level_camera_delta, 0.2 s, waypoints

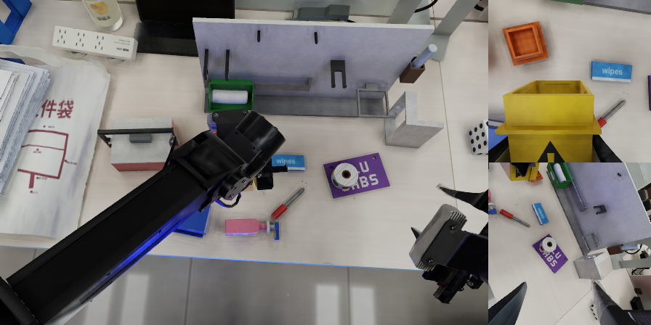R 266 521 100, -36 63 69, 41 -55 72, 67. L -4 656 197, 8 95 29, 99 -10 6, 52. Camera 759, 1 95 31, 100 -1 0

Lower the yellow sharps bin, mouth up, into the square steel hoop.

R440470540543390451501 L535455490520576471488
